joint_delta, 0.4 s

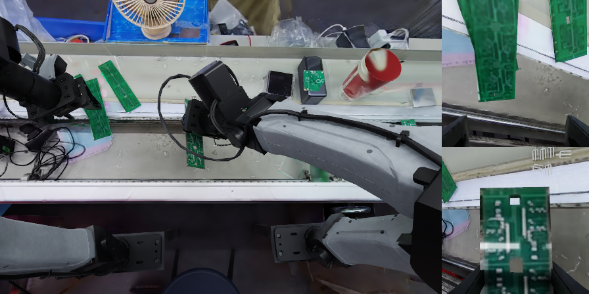R joints 40 95 52 -11 -9 52, 291 50 185, 34 49 -80, -6 -84 -54, 44. L joints 19 99 73 -61 12 -1, 316 303 209, 12 -18 -98, 33 -92 21, 70. Camera 65 10 684, 30 -5 -95, -5 -100 3

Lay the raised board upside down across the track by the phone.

R582540507436706497489 L450525429573382455501
